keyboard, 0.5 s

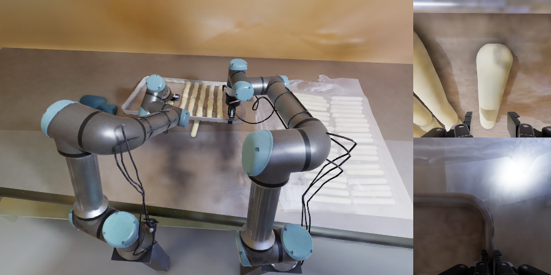R 140 915 740, -2 98 -18, -10 -18 -98, 9. L -184 932 897, 5 86 52, -100 1 9, 46. Camera 1080, 2 82 57, 100 -2 0

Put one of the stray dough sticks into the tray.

R> x8 L> d22 r63 s104 i4 e1 z7
